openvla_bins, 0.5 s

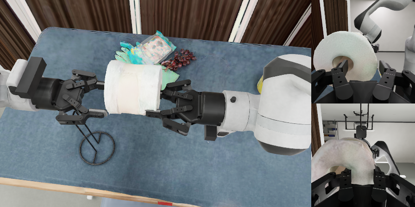R -7 0 561, -99 -9 5, -10 86 -49, 36. L -118 -9 570, 99 10 -6, -12 87 -48, 60. Camera 844, 0 -49 -87

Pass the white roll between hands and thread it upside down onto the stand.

128 128 128 128 128 128 107 144 130 127 128 128 128 106
